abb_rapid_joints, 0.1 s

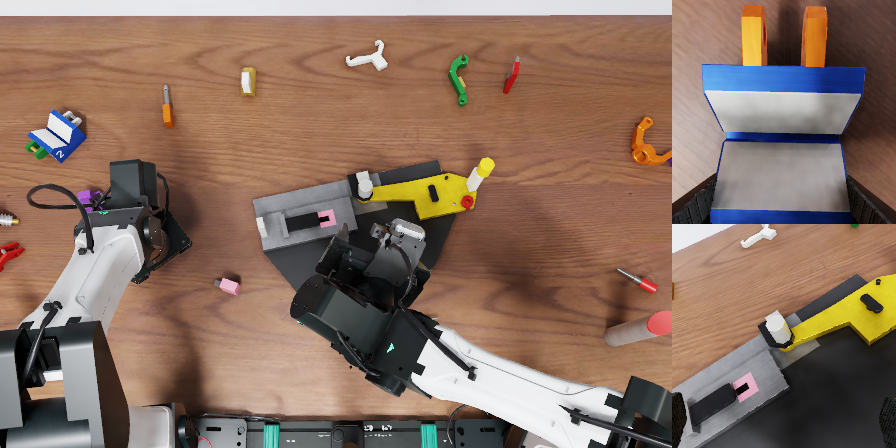R joints 62 84 48 -21 51 71, 270 -30 153, 85 -8 -52, -27 -92 -29, 94. L joints 7 92 48 -35 -7 -32, 291 309 39, 19 16 -97, 63 -78 0, 56. Camera 41 24 908, 32 0 -95, 0 -100 0
T_ROB_R: MoveAbsJ [61.6,83.5,47.7,-21.0,51.4,70.9], vmax, fine, tool0;
T_ROB_R: g_MoveTo 94.0;
T_ROB_L: MoveAbsJ [6.9,91.6,47.8,-34.7,-7.2,-31.6], vmax, fine, tool0;
T_ROB_L: g_MoveTo 55.9;

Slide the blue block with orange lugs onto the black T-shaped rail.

T_ROB_R: MoveAbsJ [61.2,83.6,49.2,-21.8,51.5,71.6], vmax, fine, tool0;
T_ROB_R: g_MoveTo 94.9;
T_ROB_L: MoveAbsJ [7.0,90.7,48.8,-36.4,-7.1,-31.0], vmax, fine, tool0;
T_ROB_L: g_MoveTo 15.5;
